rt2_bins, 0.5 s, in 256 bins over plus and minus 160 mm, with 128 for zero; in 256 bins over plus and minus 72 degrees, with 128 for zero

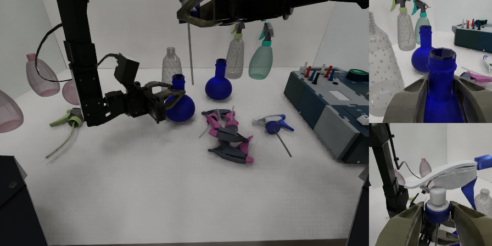R 234 -16 267, 54 82 -18, 82 -57 -11, 32. L 324 14 81, 56 -82 -5, -83 -56 0, 28. Camera -116 -8 310, 80 1 -60, 1 -100 -1

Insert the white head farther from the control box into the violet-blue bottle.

0 148 117 132 132 116 124 255 128 127 128 128 128 128 255
